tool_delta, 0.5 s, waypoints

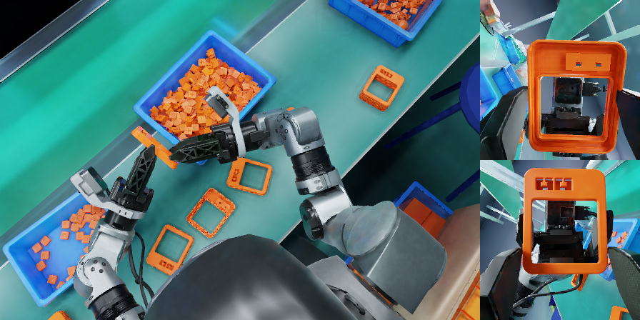R -101 580 186, -96 -6 -27, -17 89 43, 63. L -138 570 190, 41 -32 85, 18 -89 -43, 63. Camera 776, 0 96 29, 100 0 0

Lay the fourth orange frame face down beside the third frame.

R500500500500500500518 L500499500500500500490
